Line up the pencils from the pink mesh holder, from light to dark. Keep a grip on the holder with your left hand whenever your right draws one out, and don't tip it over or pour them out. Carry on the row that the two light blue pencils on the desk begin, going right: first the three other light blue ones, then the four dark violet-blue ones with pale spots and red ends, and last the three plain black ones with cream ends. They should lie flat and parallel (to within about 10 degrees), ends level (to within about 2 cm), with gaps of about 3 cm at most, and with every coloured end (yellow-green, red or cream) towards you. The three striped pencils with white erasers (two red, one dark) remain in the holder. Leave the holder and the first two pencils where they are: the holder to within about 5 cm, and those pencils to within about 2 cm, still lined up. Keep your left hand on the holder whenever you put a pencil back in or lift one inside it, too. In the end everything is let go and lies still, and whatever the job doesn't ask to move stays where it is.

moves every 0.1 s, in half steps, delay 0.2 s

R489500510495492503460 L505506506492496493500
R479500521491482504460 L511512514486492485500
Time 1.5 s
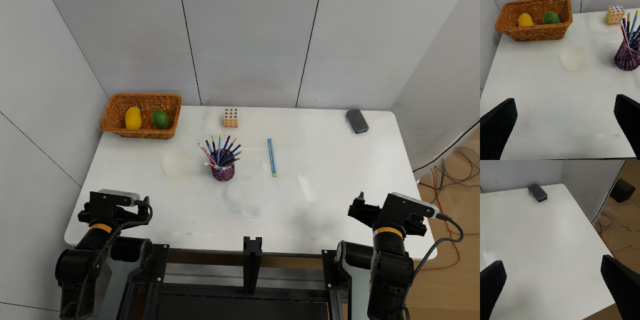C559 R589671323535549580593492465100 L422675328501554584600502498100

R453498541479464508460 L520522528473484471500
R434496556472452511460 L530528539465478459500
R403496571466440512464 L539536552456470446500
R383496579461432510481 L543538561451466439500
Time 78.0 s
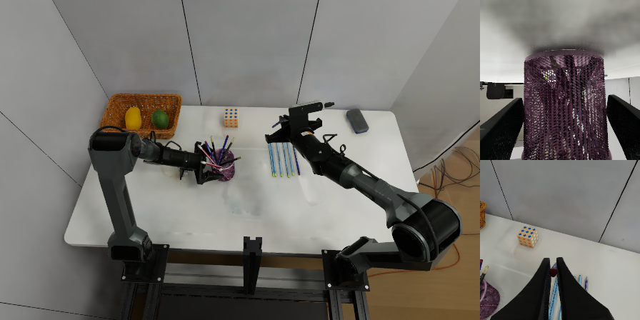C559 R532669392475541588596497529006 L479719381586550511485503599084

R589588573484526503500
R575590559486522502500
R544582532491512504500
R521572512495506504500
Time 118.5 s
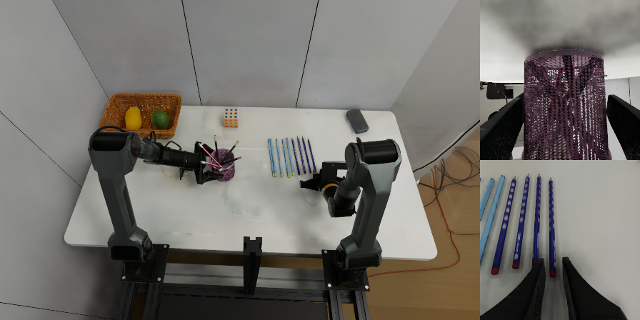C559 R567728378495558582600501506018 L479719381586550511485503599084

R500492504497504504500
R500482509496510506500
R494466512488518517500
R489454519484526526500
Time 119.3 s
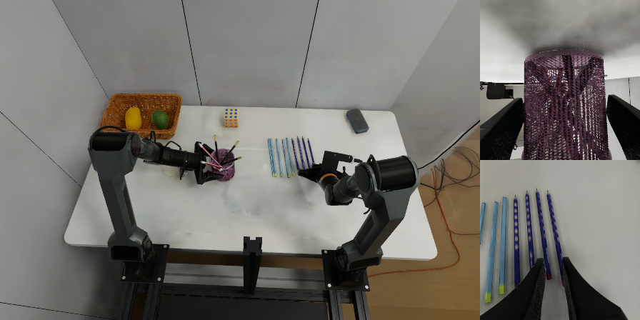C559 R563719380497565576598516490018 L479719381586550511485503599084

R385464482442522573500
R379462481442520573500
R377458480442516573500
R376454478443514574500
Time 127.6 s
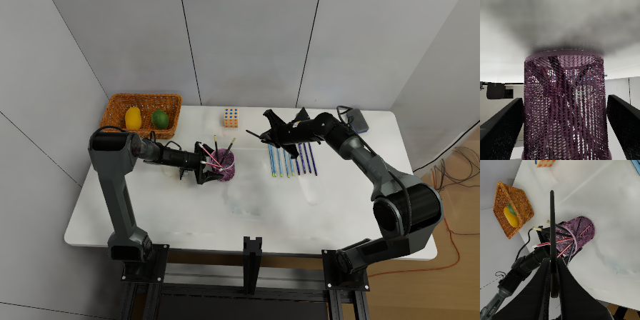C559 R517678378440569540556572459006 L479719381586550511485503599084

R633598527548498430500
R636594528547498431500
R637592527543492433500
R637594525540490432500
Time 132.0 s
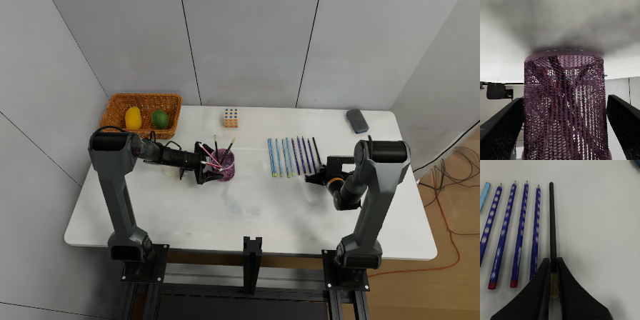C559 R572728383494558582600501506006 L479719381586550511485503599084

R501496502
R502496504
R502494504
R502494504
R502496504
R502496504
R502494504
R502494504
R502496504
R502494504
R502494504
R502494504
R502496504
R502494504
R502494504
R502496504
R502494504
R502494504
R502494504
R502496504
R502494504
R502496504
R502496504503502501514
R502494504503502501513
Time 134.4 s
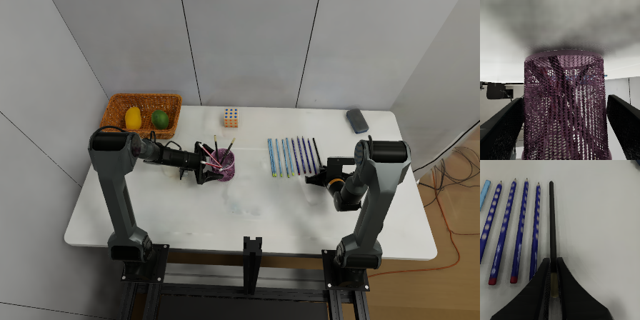C559 R572728382494558581600501507006 L479719381586550511485503599084

R500494504503502501508
R502494508
R502492508
R500492509
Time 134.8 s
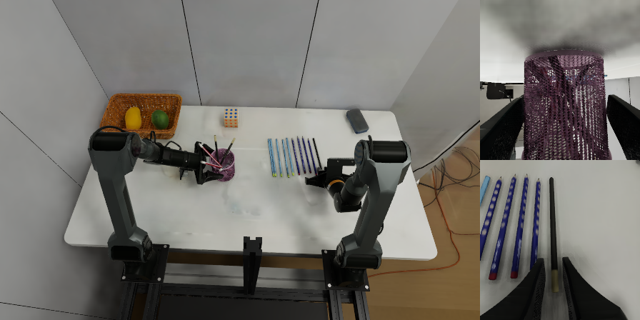C559 R572729381494559581600501507018 L479719381586550511485503599084

R500484513508494494500
R501474520513486485500
R495456527519472471500
R489438537527460460500
R471428541534448450500
R456428541537440444500
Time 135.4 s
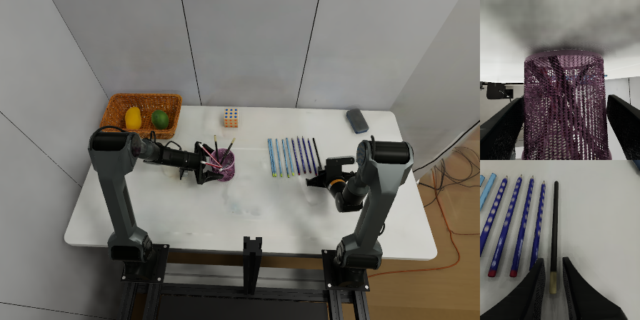C559 R572727382492557582598491516018 L479719381586550511485503599084

R438430537538434441500
R429430532540434441500
R420434528541434442500
R416438523541434442500
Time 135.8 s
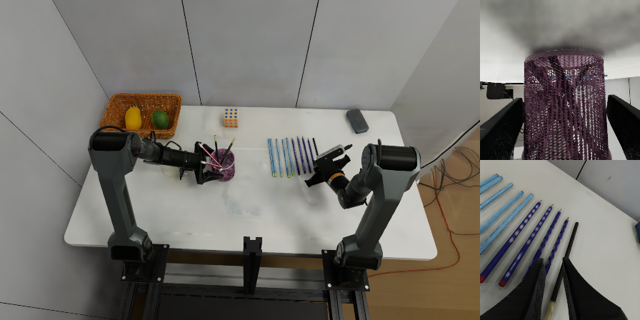C559 R565718387478547585581460543018 L479719381586550511485503599084

R409444518541432442500
R405446515544432443500
R403448511545432445500
R404450509547434446500
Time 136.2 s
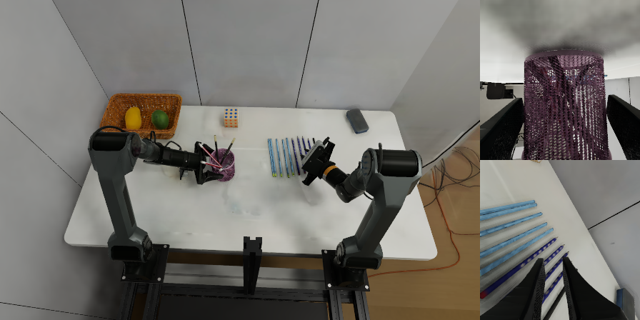C559 R552710389460541582543430556018 L479719381586550511485503599084

R404452504549436445500
R403454502550436447500
R402456501551436449500
R403456498553438448500
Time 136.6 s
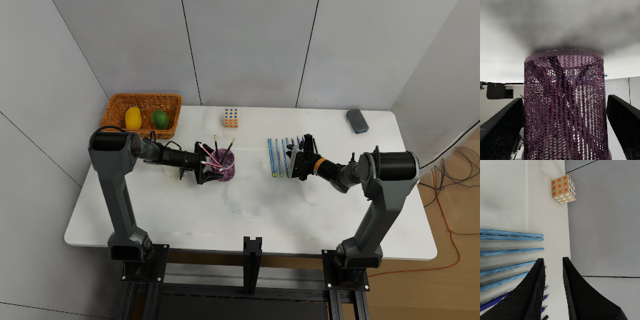C559 R537705390442538572498411546018 L479719381586550511485503599084

R404458495553438450500
R406460494556440451500
R408462493557440452500
R407464492557440452500
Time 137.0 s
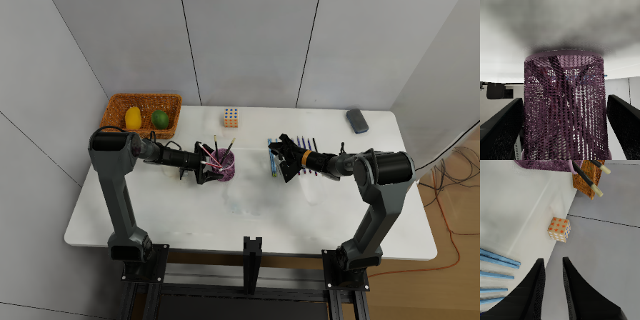C559 R521701388429541558459410513018 L479719381586550511485503599084

R413466491555444458500
R420468490552450461500
R437472493543460470500
R452478497533470477500
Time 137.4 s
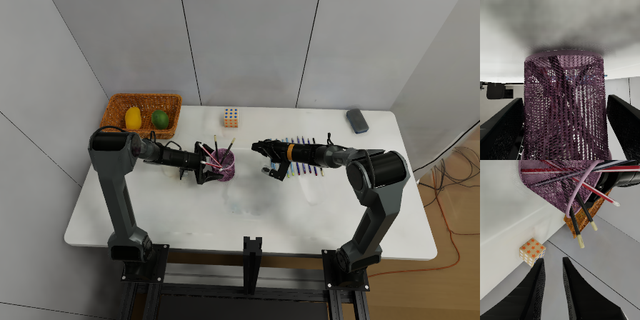C559 R506697385422546543439428466018 L479719381586550511485503599084

R470480501521484488500
R482484504512492497500
R490486507507498501500
R490484507
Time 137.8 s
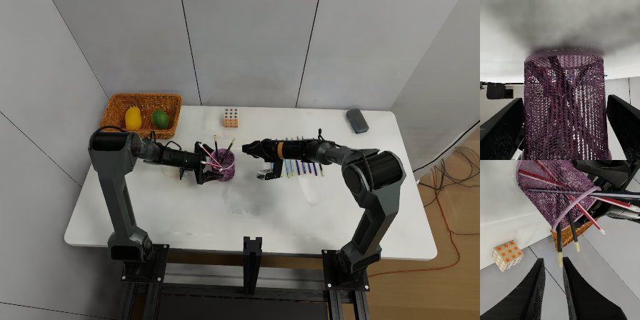C559 R500696384422549539438440450018 L479719381586550511485503599084

R490484507
R490484507
R490484507
R490484507
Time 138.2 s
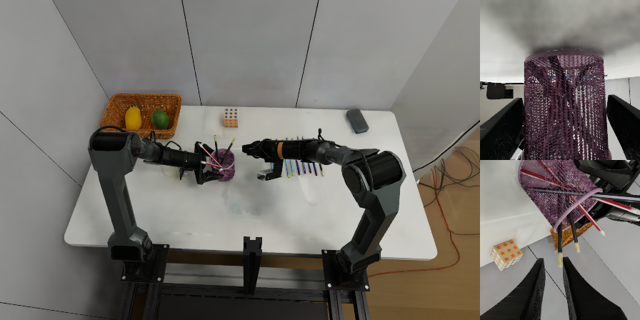C559 R500696384422549539438442448018 L479719381586550511485503599084

R492486506
R494490505
R497494504
R499496503
hold
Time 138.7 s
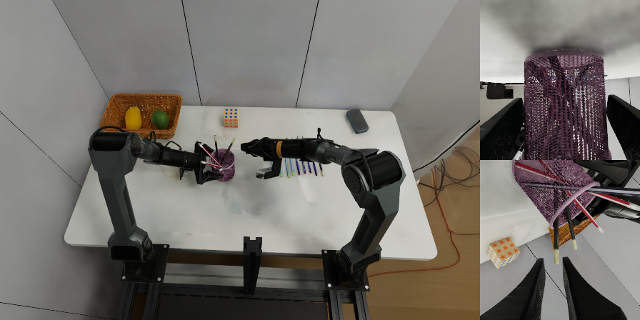C559 R499695385421547540438441448018 L479719381586550511485503599084

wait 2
R487506504497500499500
R472514507495502498500
R463520511
R463524516
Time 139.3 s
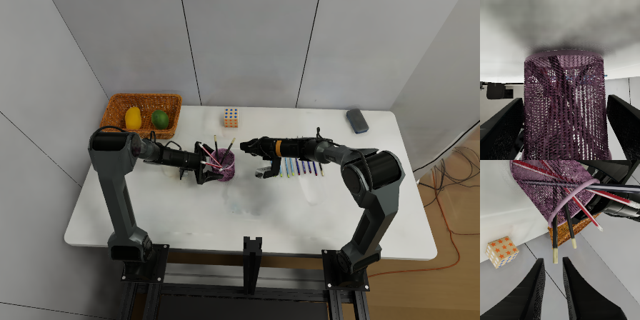C559 R498695385421547540438441448018 L479719381586550511485503599084

R468522517
R474520515
R485512510
R494506505
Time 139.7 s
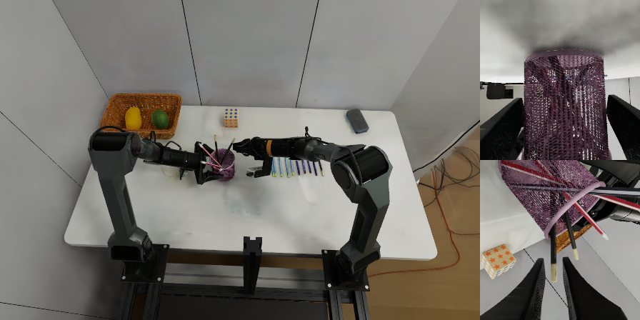C559 R492699387422549539438440450018 L479719381586550511485503599084

hold
hold
hold
R500500500500500500495
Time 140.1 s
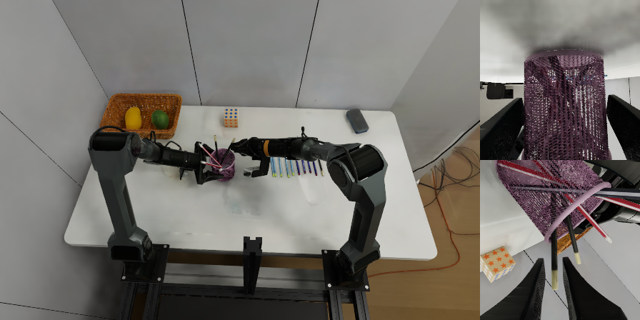C559 R491700388422549539437440450018 L479719381586550511485503599084

R500500500500500500495
R500500500500500500493
R500500500500500500494
R500500500500500500495
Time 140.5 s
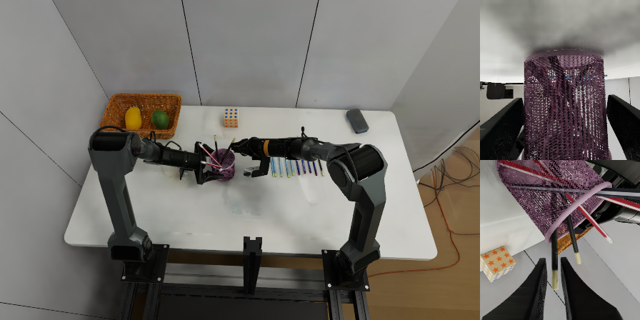C559 R491700388422549539437440450013 L479719381586550511485503599084

R500500500500500500495
hold
hold
hold
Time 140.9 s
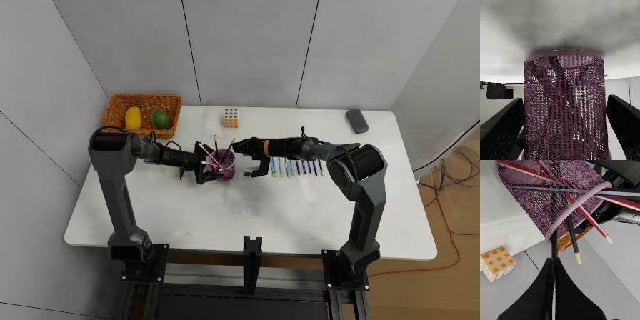C559 R491700388422549539437440450000 L479719381586550511485503599084

hold
R509486505
R516472510
R529452515
R544434521499502498500
R553420519498508501500
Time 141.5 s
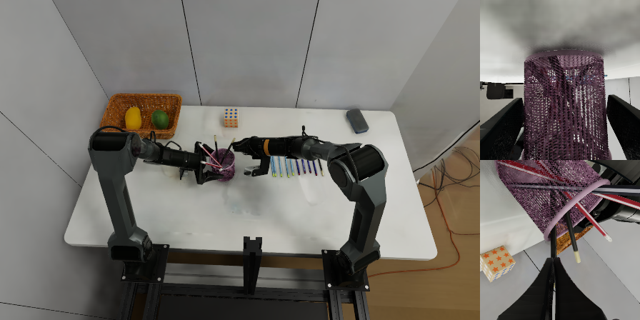C559 R491698389422549539437440450000 L479719381586550511485503599084

R556416511496510502500
R565418502489522510500
R573422496482530518500
R582440496471544532500
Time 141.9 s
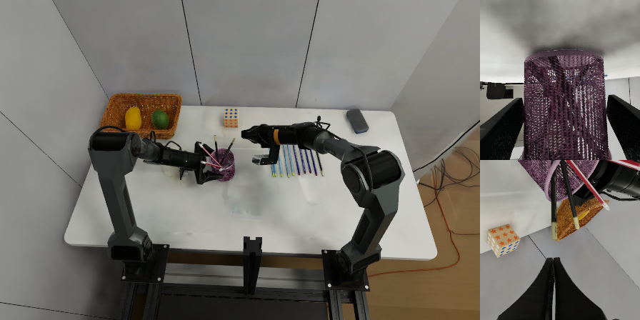C559 R500687393424549543435440454000 L479719381586550511485503599084

R589460497462554541500
R590486498454560547500
R592498502451564550500
R595514503450568553500
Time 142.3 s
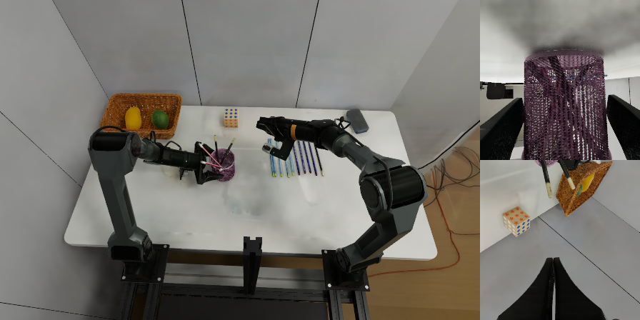C559 R513676393429544554437425480000 L479719381586550511485503599084

R597524504450568553500
R597534502452568552500
R596540500453568554500
R596546496454568556500
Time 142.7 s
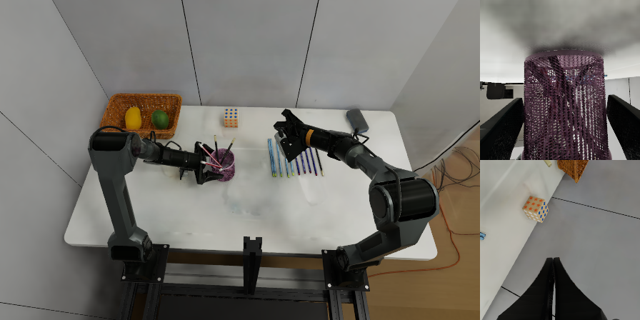C559 R527679394439542567461410521000 L479719381586550511485503599084

R595548494455568555500
R593552490457570554500
R592554489458570556500
R593558486461570557500
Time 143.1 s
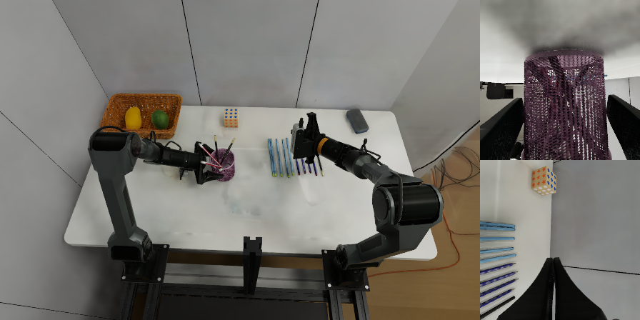C559 R543687394454546576501414552000 L479719381586550511485503599084

R592560484461572557500
R589566481463572556500
R585572479463572556500
R582578476463572556500
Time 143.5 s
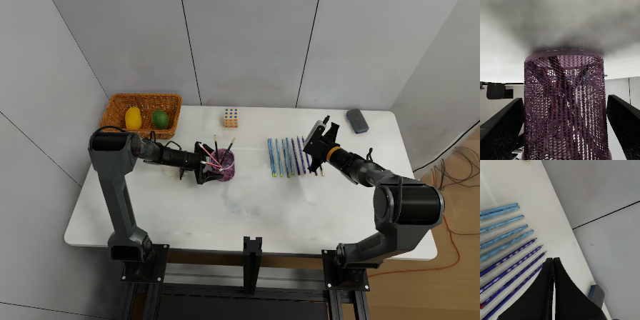C559 R557696392471551581547434559000 L479719381586550511485503599084

R581580474464574555500
R572584474464572553500
R567586472465572552500
R549584476469562546500
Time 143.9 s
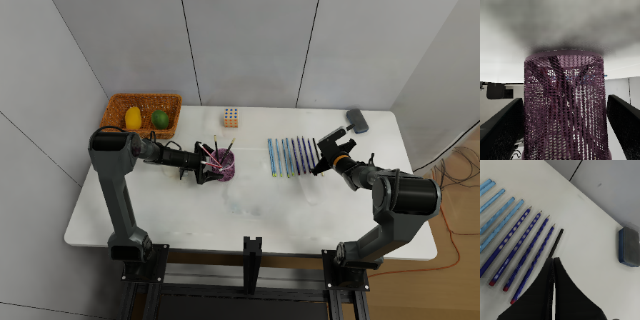C559 R571709388489563577587468538000 L479719381586550511485503599084

R533580477473552540500
R518566482478536528500
R510554489483524519500
R505538493488514512500
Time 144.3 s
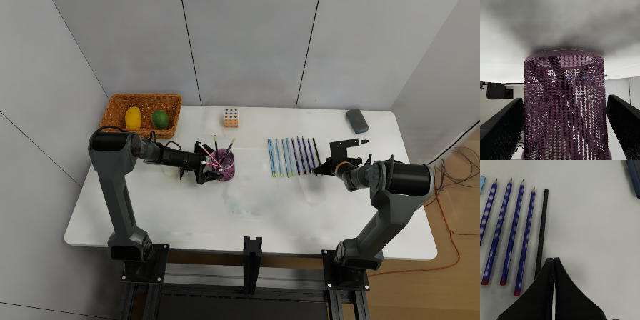C559 R576721385496572569599492515000 L479719381586550511485503599084

R504528498491508509500
R503516501496504506500
R503508501
hold
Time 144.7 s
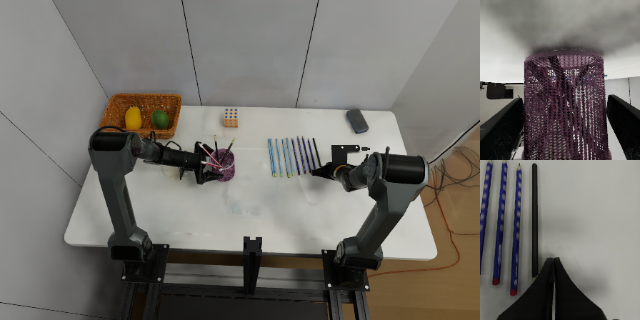C559 R577727383496577564600500506000 L479719381586550511485503599084

hold
R501496502
R501496502
hold
R501498502
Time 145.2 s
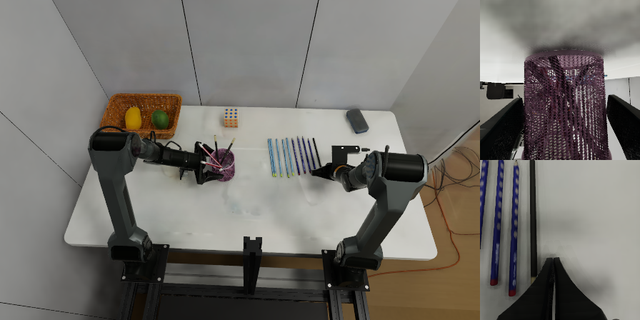C559 R577728383496577563600501505000 L479719381586550511485503599084

R501498502
hold
hold
hold
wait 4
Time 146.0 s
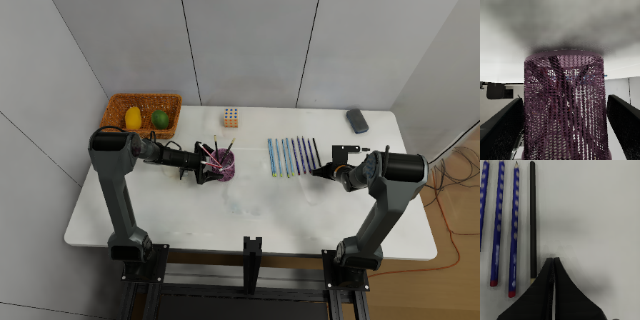C559 R577728383496577564600501506000 L479719381586550511485503599084

hold
R501500497499500498518
R502500499499500498518
R500500500500500500511
R499500498
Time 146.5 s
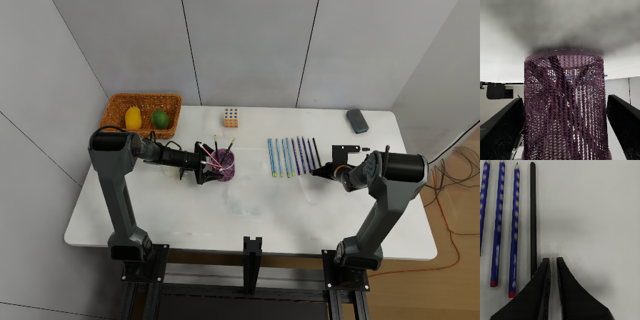C559 R577728384496577564600501506012 L479719381586550511485503599084

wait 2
R500490504503492492500
R500480509508482485500
R493462517516464470500
R486444527525450459500
